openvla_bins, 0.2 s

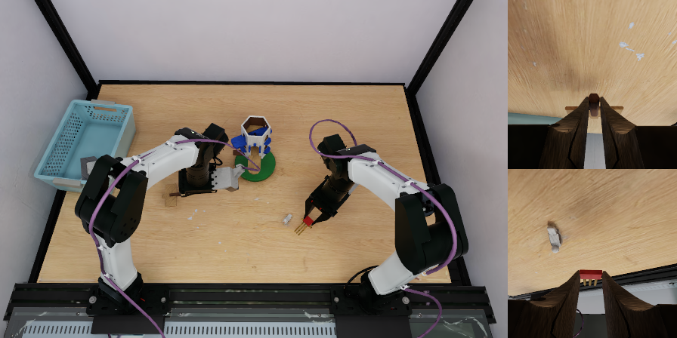R 158 131 953, -21 56 81, 72 64 -26, 23. L -193 67 996, -12 48 87, 10 88 -47, 11. Camera 963, 1 -50 -87

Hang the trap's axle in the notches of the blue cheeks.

116 110 124 144 120 132 0 134 120 124 134 142 117 0
